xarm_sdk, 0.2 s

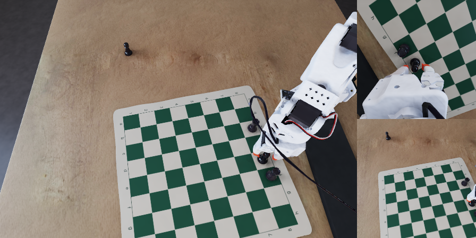R 122 126 39, 0 1 -100, 94 -35 0, 26. Camera 293 285 493, 0 -48 -88, -100 5 -3
arm.set_servo_cartesian([121.7, 126.3, 39.2, -179.9, -0.3, 69.7])
arm.set_gripper_position(191)

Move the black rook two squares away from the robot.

arm.set_servo_cartesian([118.4, 128.1, 54.3, -180.0, -0.6, 69.6])
arm.set_gripper_position(251)
